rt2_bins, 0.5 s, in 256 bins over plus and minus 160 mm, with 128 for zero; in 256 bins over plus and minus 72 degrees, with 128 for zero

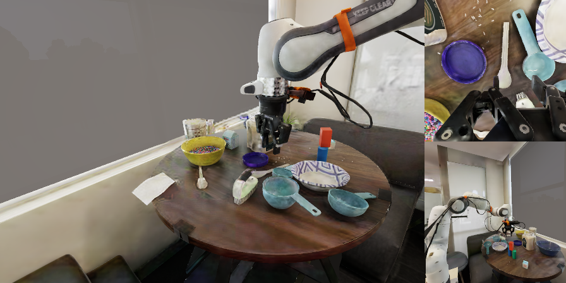R 611 66 94, 3 0 -100, -92 38 -2, 53. Camera 302 599 374, 68 -63 -38, -70 -70 -9

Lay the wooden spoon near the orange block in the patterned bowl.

0 140 142 123 128 128 127 103
